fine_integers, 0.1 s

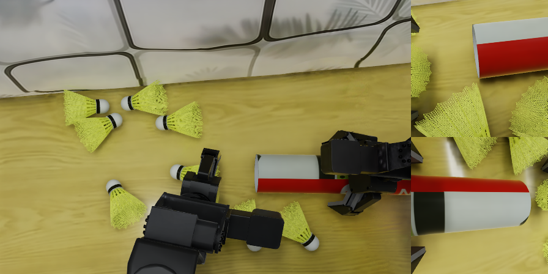R 323 -209 21, 14 41 -90, 99 -13 10, 94. L 336 0 28, 50 -22 -84, -81 23 -54, 88. Camera 152 27 844, 31 -4 -95, -11 -99 0
32340,-20903,2146,-21331,-19145,-5729,9409,33596,-21,2847,-16409,22308,-7113,8843

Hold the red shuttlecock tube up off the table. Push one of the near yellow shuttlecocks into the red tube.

32348,-20887,2149,-21329,-19148,-5732,9432,33610,-34,2820,-16412,22310,-7110,8758
